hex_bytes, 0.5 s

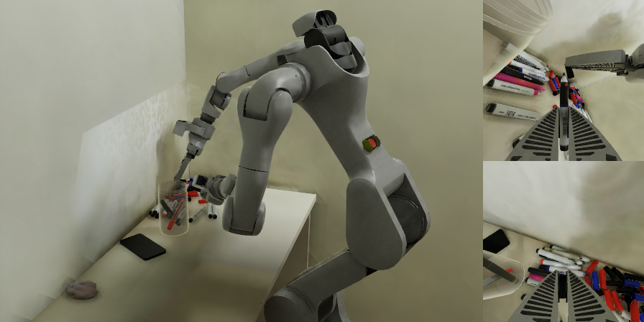R -239 781 1957, -45 88 -15, -7 13 99, 13. L -137 813 1906, -37 40 84, 30 -81 51, 15. Base. Camera 894, 0 34 94, 100 0 0

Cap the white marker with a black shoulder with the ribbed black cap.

8AC6098C29919048D7FFF7C17DD7E177690762AFFF800800800
